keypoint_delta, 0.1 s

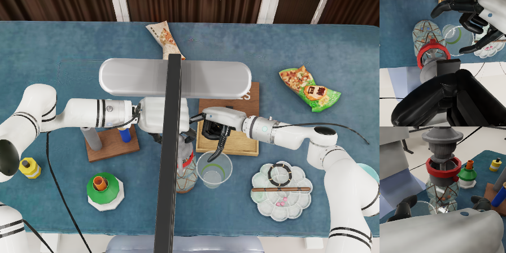R 18 1043 420, -66 42 -62, -68 0 73, 97, tips -2 75 139, -10 161 145, -18 70 92, -34 75 80, -51 77 69. L -25 925 383, 24 94 -26, 97 -23 8, 24, tips -2 98 117, 17 122 145, 20 69 88, 37 74 78, 53 77 69. Camera 1209, 0 91 42, 100 0 0

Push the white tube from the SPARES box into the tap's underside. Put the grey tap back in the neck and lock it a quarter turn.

R500500500504500496495500504t500501500i500499500 L500503500485504499515497501t500500500i500500500
